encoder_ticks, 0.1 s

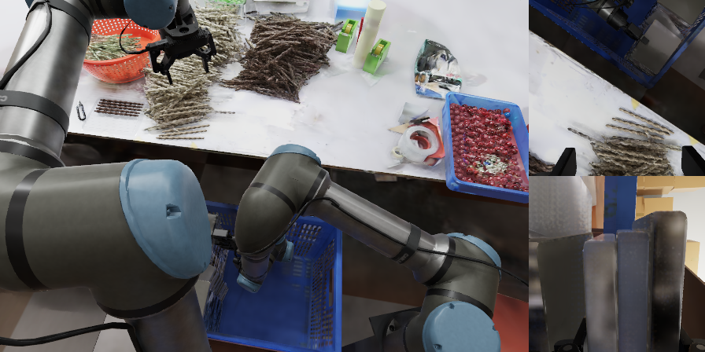R joints -40 -172 -95 -101 -105 88, 482 176 -306, 40 91 -13, 5 12 99, 64. L joints -95 -114 -64 -91 90 -200, 656 115 300, 0 0 -100, -27 96 0, 88. Camera 11 48 844, 52 -10 -85, -18 -98 0
1596,90,962,903,858,3045,64,966,751,1322,1017,3068,-231,88

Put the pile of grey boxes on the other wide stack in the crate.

1593,76,984,894,855,3044,30,966,751,1322,1017,3068,-231,88
